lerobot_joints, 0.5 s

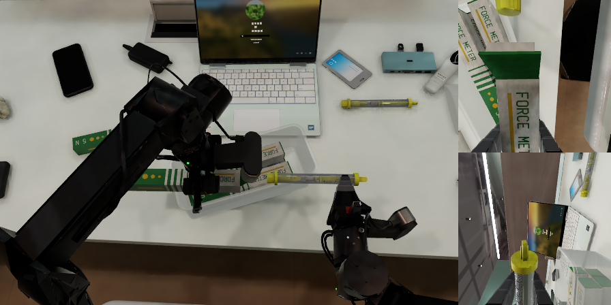R joints 57 79 14 67 55 88, 287 -137 168, 100 1 0, 0 -2 -100, 17. L joints -33 104 104 -85 7 56, 286 98 178, -1 -16 -99, -100 -2 1, 32. Camera 3 4 850, 45 9 -89, 5 -100 -7
{"right_j1.pos": 56.5, "right_j2.pos": 79.2, "right_j3.pos": 14.5, "right_j4.pos": 67.0, "right_j5.pos": 54.9, "right_j6.pos": 88.1, "right_grip.pos": 19, "left_j1.pos": -33.2, "left_j2.pos": 103.9, "left_j3.pos": 104.3, "left_j4.pos": -84.9, "left_j5.pos": 7.4, "left_j6.pos": 55.8, "left_grip.pos": 36}

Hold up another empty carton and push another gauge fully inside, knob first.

{"right_j1.pos": 62.2, "right_j2.pos": 85.6, "right_j3.pos": 18.0, "right_j4.pos": 70.3, "right_j5.pos": 60.9, "right_j6.pos": 88.6, "right_grip.pos": 4, "left_j1.pos": -33.2, "left_j2.pos": 103.9, "left_j3.pos": 104.3, "left_j4.pos": -84.9, "left_j5.pos": 7.4, "left_j6.pos": 55.8, "left_grip.pos": 31}
